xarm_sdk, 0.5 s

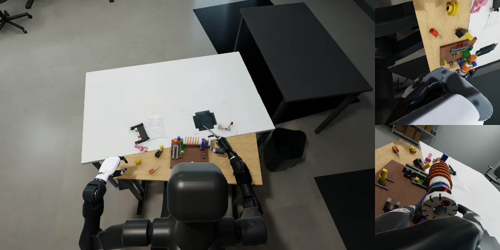R 514 -110 94, 16 96 -24, 87 -3 50, 51, tips -23 97 167, -25 167 181, -27 98 112, -47 103 114, -64 103 107. L 328 337 195, 16 -72 -68, 96 -5 28, 25, tips 47 110 158, 49 159 162, 42 111 103, 62 113 95, 77 117 89. Camera -90 27 1272, 52 -1 -85, -1 -100 0
right.set_servo_cartesian([513.6, -110.0, 94.5, 115.4, -56.6, 148.7])
right.set_gripper_position(608)
right.move_thumb(-22.6, 97.2, 166.6)
right.move_index(-24.8, 167.0, 180.9)
right.move_middle(-27.1, 97.8, 112.2)
right.move_ring(-46.5, 102.8, 113.6)
right.move_little(-63.5, 102.9, 107.1)
left.set_servo_cartesian([328.4, 336.9, 195.2, 157.3, 42.9, 70.9])
left.set_gripper_position(286)
left.move_thumb(47.4, 110.4, 157.8)
left.move_index(49.3, 159.4, 162.1)
left.move_middle(42.0, 111.1, 102.6)
left.move_ring(61.7, 113.1, 95.2)
left.move_little(77.4, 117.3, 89.0)

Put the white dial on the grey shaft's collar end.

right.set_servo_cartesian([514.3, -93.9, 95.1, 115.1, -56.8, 148.7])
right.set_gripper_position(24)
right.move_thumb(-22.6, 96.7, 166.7)
right.move_index(-24.9, 167.7, 180.9)
right.move_middle(-27.0, 97.9, 112.1)
left.set_servo_cartesian([328.4, 336.7, 195.2, 157.3, 42.9, 70.9])
left.set_gripper_position(352)
left.move_thumb(47.4, 111.1, 157.6)
left.move_index(49.3, 159.2, 162.1)
